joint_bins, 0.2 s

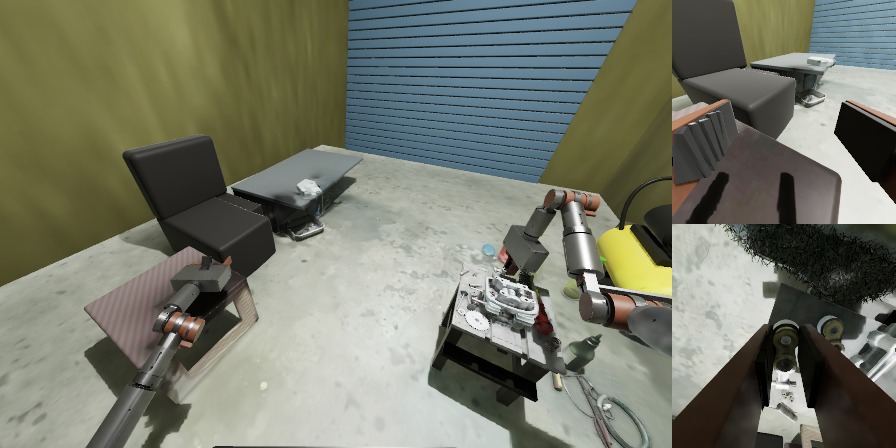R joints -46 53 109 -56 13 111 78, 722 -618 44, -1 0 -100, -98 18 1, 16. L joints -88 -95 90 -107 28 29 -24, 752 429 52, 98 1 -22, 1 -100 0, 72. Torso joints 0. Base. Camera 147 0 638, 82 0 -57, 0 -100 0

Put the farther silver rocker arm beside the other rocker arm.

122 127 129 127 130 126 126 25 128 128 128 128 128 128 128 255 128 128 128 128
